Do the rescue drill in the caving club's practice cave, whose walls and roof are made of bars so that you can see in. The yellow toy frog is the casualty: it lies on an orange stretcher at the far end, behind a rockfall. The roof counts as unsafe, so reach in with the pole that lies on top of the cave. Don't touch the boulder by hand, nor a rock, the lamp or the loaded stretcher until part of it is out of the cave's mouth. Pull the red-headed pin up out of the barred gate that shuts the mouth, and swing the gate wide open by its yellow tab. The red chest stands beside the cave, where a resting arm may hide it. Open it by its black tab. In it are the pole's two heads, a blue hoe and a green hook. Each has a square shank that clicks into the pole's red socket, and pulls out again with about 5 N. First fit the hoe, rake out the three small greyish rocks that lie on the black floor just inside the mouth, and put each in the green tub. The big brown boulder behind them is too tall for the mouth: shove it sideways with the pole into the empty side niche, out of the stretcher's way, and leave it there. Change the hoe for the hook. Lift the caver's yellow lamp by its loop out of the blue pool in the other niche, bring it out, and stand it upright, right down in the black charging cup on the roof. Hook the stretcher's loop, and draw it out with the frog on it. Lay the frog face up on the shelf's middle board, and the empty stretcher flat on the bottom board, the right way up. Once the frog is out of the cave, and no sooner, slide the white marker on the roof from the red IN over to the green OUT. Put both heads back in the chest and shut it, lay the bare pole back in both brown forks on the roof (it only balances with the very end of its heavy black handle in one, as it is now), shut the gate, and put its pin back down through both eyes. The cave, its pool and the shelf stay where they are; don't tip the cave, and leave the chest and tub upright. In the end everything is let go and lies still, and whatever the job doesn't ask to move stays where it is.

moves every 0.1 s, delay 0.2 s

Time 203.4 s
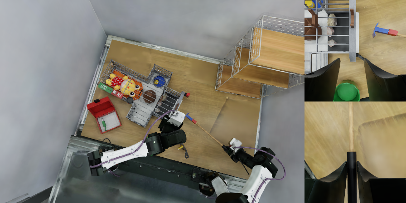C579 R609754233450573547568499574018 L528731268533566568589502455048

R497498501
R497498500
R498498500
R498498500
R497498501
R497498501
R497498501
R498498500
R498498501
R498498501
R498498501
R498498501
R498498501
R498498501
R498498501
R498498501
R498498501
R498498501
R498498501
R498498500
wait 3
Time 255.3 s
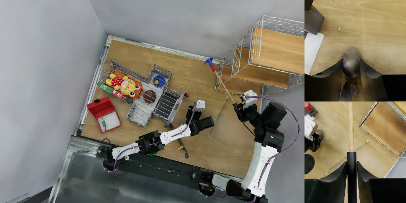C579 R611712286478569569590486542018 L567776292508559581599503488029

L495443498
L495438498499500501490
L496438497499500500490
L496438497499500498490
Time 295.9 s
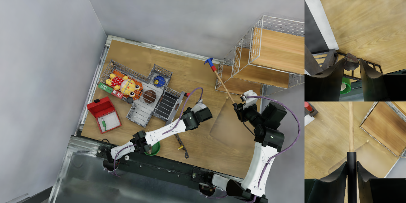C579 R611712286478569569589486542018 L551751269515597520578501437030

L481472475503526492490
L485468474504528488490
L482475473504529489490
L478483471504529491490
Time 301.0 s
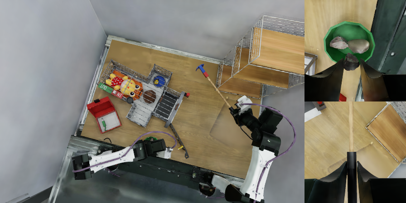C579 R606714281470568567581482555018 L500759233530595495486499401030

R463496485513473494490 L526513505503496496490
R459499487513472494490 L516517504503496497490
R457501487513472494490 L509519504502497499490
R456503488514472494490 L502521503502497501490
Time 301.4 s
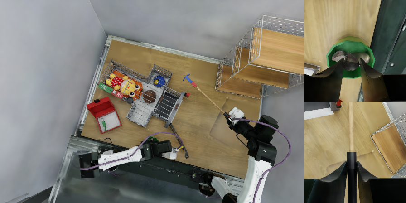C579 R597713274459563566566470569018 L508762233533594495486500401030

R456503489514473494490 L500521503501497502490
R454507492514474495490 L499515503501497502490
R453509494514474495490 L499509503501498501490
R453514492510477496490 L501504503501498501514
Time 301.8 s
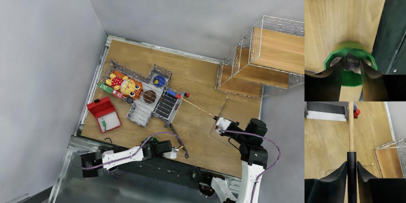C579 R585715271447560560545460580018 L508767232533594495486500401030

R455516490506479497490 L501503503501498501512
R462514490503484498490 L500503503501498501511
R476508494503490499490 L500503503501498501500
R489503497503495499490 L500503503501498501500
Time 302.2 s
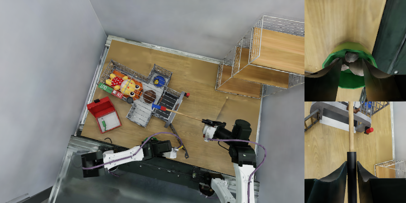C579 R571720268437559551525453585018 L508768232533594496486500401041

R497500500503498499490 L492495502501497505500
R499499500503498499490 L485487501500497508500
L485473502501499507500
L491457504502500504500
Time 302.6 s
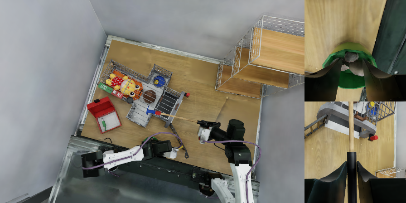C579 R567722267435559548520453586018 L507768232532595495486500401041

L496461505
L496459511504503495500
L494462517506505492500
L494462520506507491500
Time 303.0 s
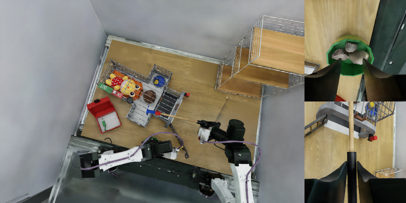C579 R567722267435559548519452586018 L507759232531595495486499401041

L496457526508508486500
L496457528508509483500
L494465524507509485500
L493463523507510484500
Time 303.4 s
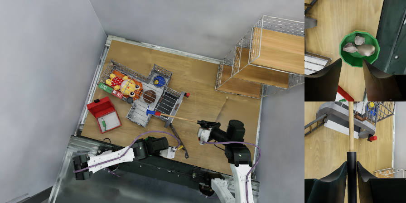C579 R567722267435559548518451585018 L505750238541591499482507402041

L493464522507511484500
L494468519506510486500
L494464521506511484500
L495461520507512482500
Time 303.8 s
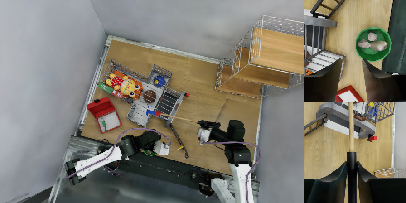C579 R567722267435559548518451585018 L502740247555584503479517404041

L496464519506511484500
L496460519507512482500
L497458518507513481500
L497462515506512483500
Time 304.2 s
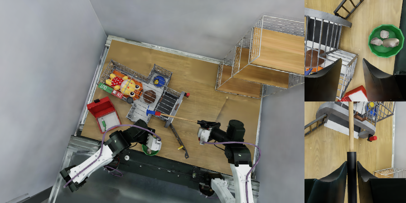C579 R567722267435559548518451585018 L499732255567574505478527406041

L496460517507511482500
L496458515508513481500
L496461513507512482500
L495462518507509483500
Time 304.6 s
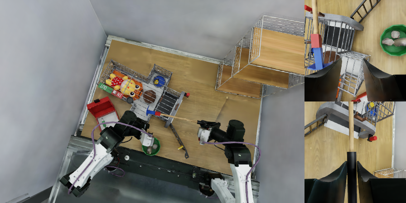C579 R567722267435559548518451585018 L496724263577563506477536410041

L497465519506508484500
L496464523506506484500
L497471516504505487500
L505483510502503492500
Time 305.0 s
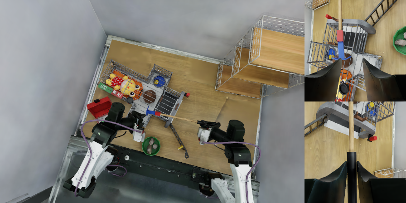C579 R567722267435559548518451585018 L493716270585552507479545413041

L512493505500500496500
L519499502
L521503501499499499500
L518508501498498500500
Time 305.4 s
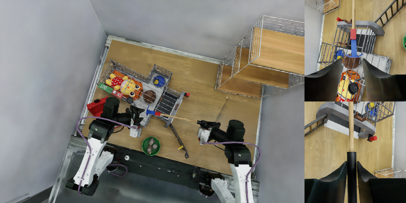C579 R567722267435559548518451585018 L492711276589545509483551415041

L511505503498497500500
L509503504498497500500
L508503503498497500500
L509504501
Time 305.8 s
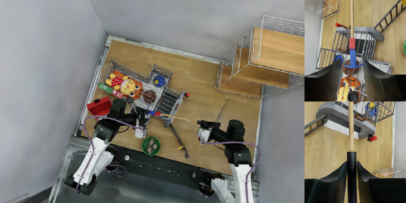C579 R567722267435559548518451585018 L499713275590544507482551416041

L509506500498499501500
L508505501
L508504501
L506505502
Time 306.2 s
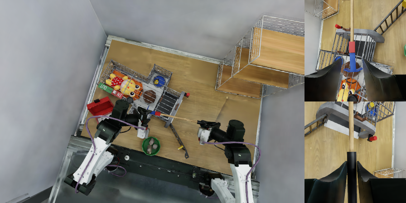C579 R567722267435559548518451585018 L501713275590544507482551416041

L504505502498498501500
L502504503498498501500
L501504503498498501500
L501504503498498501500
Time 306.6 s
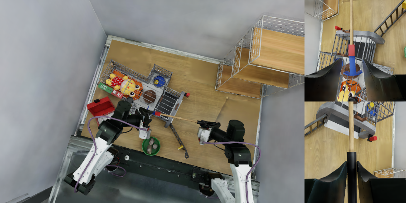C579 R567722267435559548518451585018 L503713274590544506481551416041

L501504503497498501500
L501504502497498501500
L501504502497498501500
L501504502498498501500
L501504502
L501504502
L501503502
